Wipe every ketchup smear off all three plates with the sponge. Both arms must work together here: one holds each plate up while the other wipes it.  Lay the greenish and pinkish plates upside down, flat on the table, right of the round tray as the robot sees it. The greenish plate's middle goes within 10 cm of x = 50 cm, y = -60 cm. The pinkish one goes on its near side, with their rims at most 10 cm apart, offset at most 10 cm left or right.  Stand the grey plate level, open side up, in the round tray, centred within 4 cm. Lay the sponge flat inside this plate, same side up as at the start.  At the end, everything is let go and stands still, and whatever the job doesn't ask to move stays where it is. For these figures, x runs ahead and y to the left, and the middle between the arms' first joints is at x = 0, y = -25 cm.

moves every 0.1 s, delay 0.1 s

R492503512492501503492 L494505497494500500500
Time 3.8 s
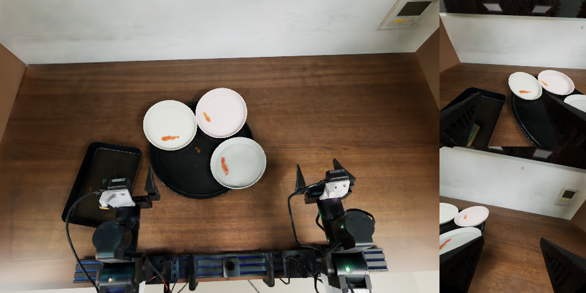C570 R566658296491511599598486510094 L444656291493510599600495507095

R483506523485502505492 L488511495487501500500
R479509531478504507487 L485508493485503501495
R483498534480508509490 L489497494486506501495
R485491536483510510487 L493493495487509502494
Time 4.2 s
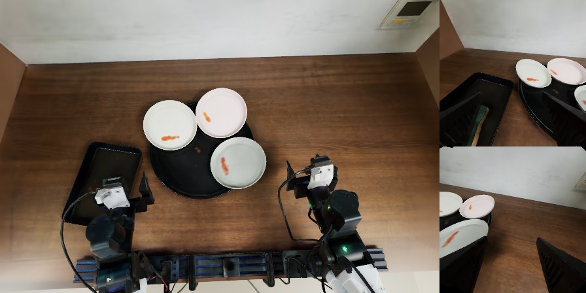C570 R559665302487533593598490517080 L437666289488530595599494514091

R483489537484510511491 L494494496486510502500
R480491537483509511487 L492495496486510503500
R477492537482508512490 L490495497487510504500
R475492538483508512486 L488495497487510505495
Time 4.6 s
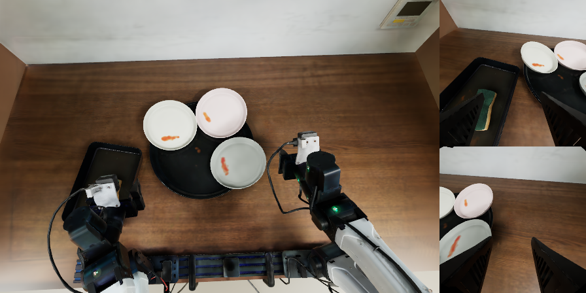C570 R553668312491558581599500511062 L432671285492551586599494513087

R473491539483507512490 L486495498487510505495
R470493539483506513484 L483495499487509505495
R468495539483505513489 L481496499487508506500
R465497539483504514488 L479498499487507506500
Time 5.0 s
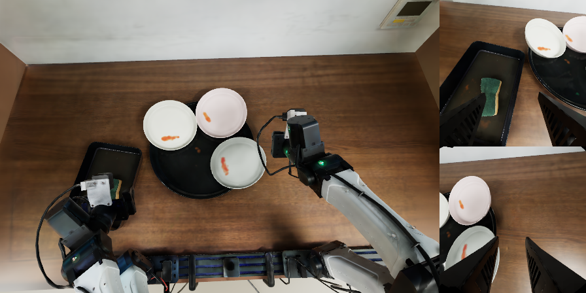C570 R545671325493578562600509501040 L428676281498570571600494508081

R464499539482504514493 L477499498486506506500
R472496529489503511500 L480495500491504507500
R472498529491503511500 L479495500492503507495
R474501527490503509500 L480496500492502506495
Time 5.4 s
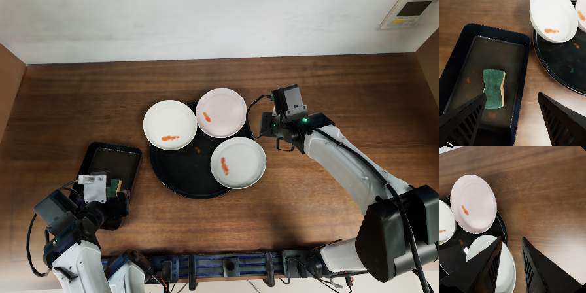C570 R538673333488588546598516494034 L425679279502581559600495504078

R473504529490502509500 L478495501492502506500
R478503522493502508500 L482495501494502505500
R480500519495501507500 L482494501495501505500
R482499517496501506500 L483493502496501505500
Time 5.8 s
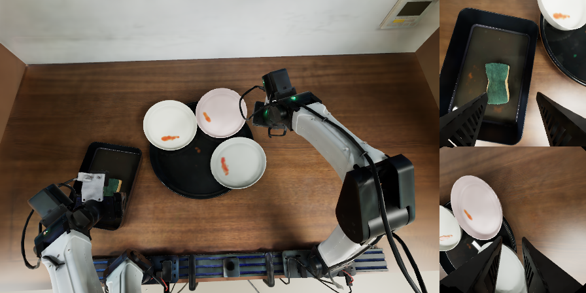C570 R533677339485592536597520490034 L422681278503586551600496502076

R483500517497501505500 L483493503496501505500
R486501514497501504500 L484493503497500504500
R487500512498501504500 L485493503498500504500
R487499512498501504500 L486492504498500504500
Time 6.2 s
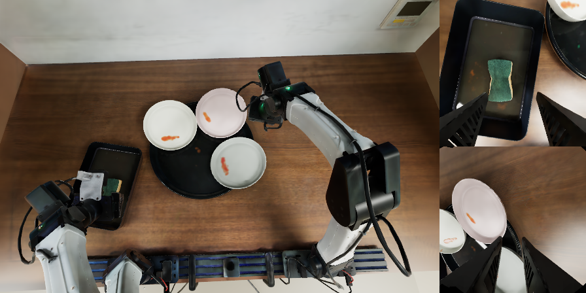C570 R530679343483593532597522488034 L420683277502589545600497502076

R487500511498501504500 L487492504498500504500
R487500511498500504500 L486492504499500504500
R488500510498500503500 L488492504499500503500
R490498508 L489492505500501503500
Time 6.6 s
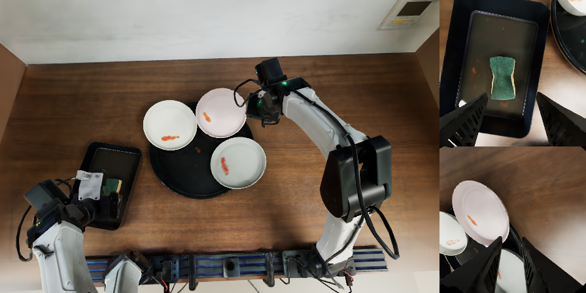C570 R528680345481594528596523486034 L419684276502591541600497502076

R491497507 L489491506501500503500
R492496505 L489490506502500503500
R492496505 L490489506502500503500
R492497505 L490489507502500503500
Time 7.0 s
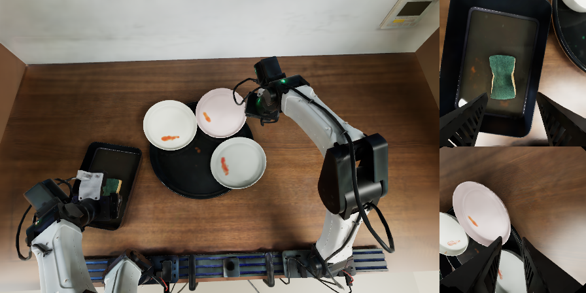C570 R528680346481594528596523486034 L418683276501591541600498501076

R493497505 L492492505
R494498503 L496497502
R496499502 L498499500
R497499501
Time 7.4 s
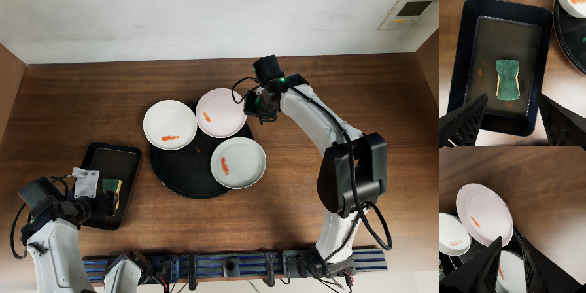C570 R527679347480594528596525486034 L416681277500591542600500501076

hold
hold
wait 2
R498513500499500500493 L496512499500499500494
R496526500498500499493 L492524499500499500494
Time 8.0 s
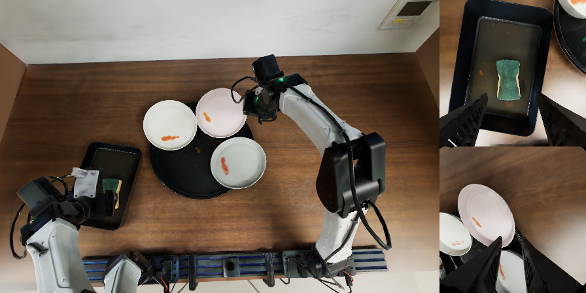C570 R526679347480594528596525486030 L415681278499590543600501502073

R495532501 L495532500
R496534498496501499500 L506538496497500496500
R498532498497501499500 L510536498497500496500
R499531499497501499500 L511534501497500496500
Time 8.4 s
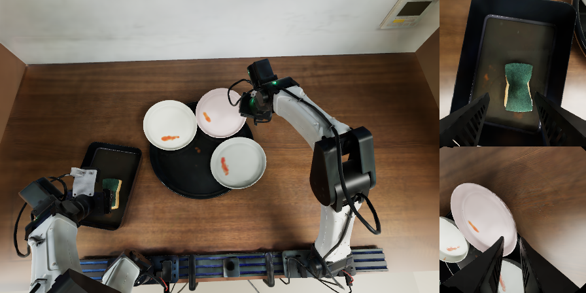C570 R523686349479594528596526486027 L411688280496589544600503503071

R501524496497500498500 L513535501497500496500
R502518493497500498500 L515535501496500495500
R503510494 L515527497496499495500
R503508494 L514518494496499495500
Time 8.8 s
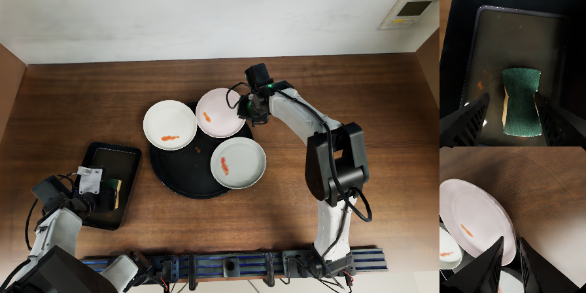C570 R523691350479594527596525486027 L410695283496590544600503502071

R504508494498500499473 L513512493497498497460
R504508494498500499473 L512511493498499497460
R503506495499500499492 L512511493498499497460
R503504496 L512510493498499497460
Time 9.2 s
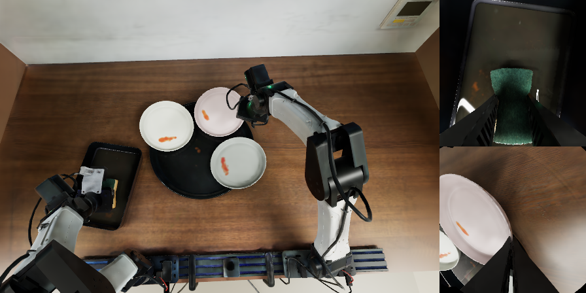C570 R523692349479594527596525486003 L411697283496590544600503502041

R503503496 L511509493498500497460
R503503496 L510507494498500497460
R503503496 L508506494498500497490
R503503497 L507505495498500497490
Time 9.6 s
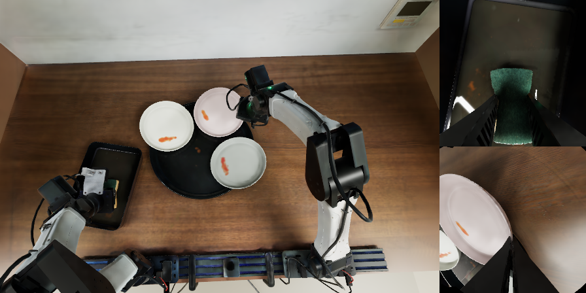C570 R522692349478594527596526486003 L412698283496590544600503503041

R503503497 L506504496
R503503498 L505504496
R503502499 L505489497
R502502499 L504473498
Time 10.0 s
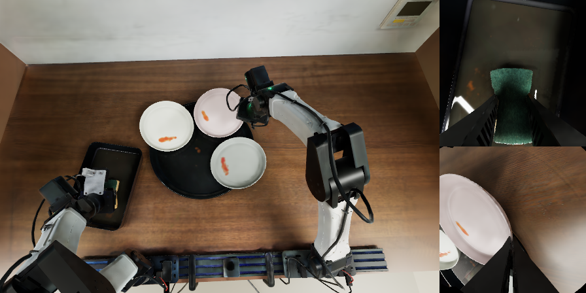C570 R522692349478594527596526486003 L412698282497590544600502504041

R502502500 L500471501
R504487504 L490452511504500504490
R506471509 L484432518506500506490
R504471511 L479436524509500509490
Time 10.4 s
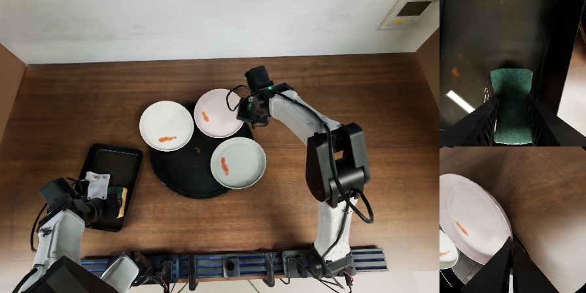C570 R523692347480595524596524485003 L420693276507594534600492503041

R497453515506498503497 L481431531512501511490
R494437512507496505497 L495429526510502508490
R485426497508493509497 L506423533511505508490
R476421484510490513497 L513421541514506509490
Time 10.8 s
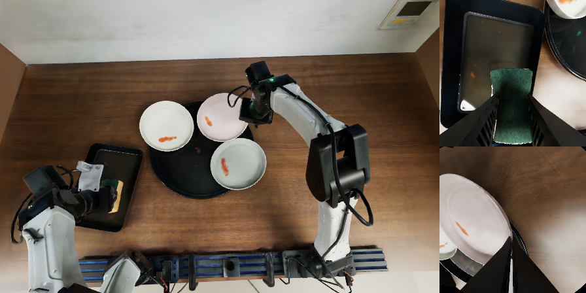C570 R526686342484598515597518485003 L422675281507593535600493498041

R477431489511492513497 L507442532512504508490
R476443487509491513497 L507452528511502506490
R478458485505492512497 L511456527510502506490
R479463480503491511497 L518452532511504506490
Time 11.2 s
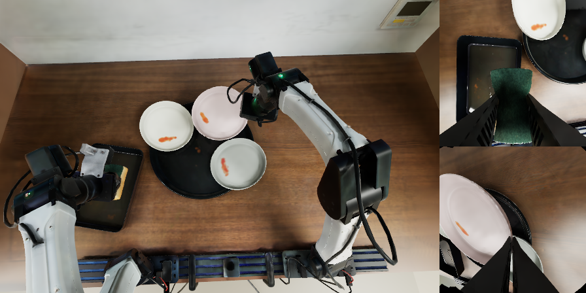C570 R523673337477596518596525491003 L430665287509592538599495489041

R480463487505493510497 L509458527511502505490
R482463495507494510497 L509459526511502504490
R485468500507496509497 L514458528511503504490
R487472502506496508497 L522454533511505504490
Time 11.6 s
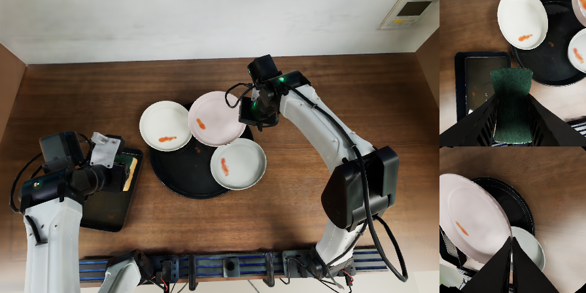C570 R521670333475595517596527494003 L438659292511591540598497481041

R487473503506497508497 L513460527510502503490
R487472504506497508497 L513464527510502503490
R487472504506497508497 L518465530511503503490
R489474504506497507497 L526462535512505502490
